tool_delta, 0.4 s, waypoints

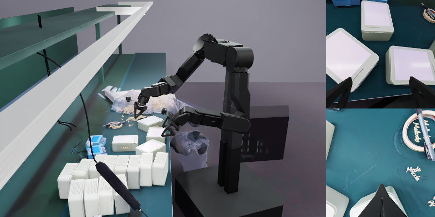R -174 753 1910, -39 87 -29, -29 18 94, 0. L 3 729 1639, -73 67 16, 5 -18 98, 89. Camera 840, 0 34 94, 100 0 0

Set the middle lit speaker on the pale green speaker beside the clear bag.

R419414468513523520500 L502539523473476506501
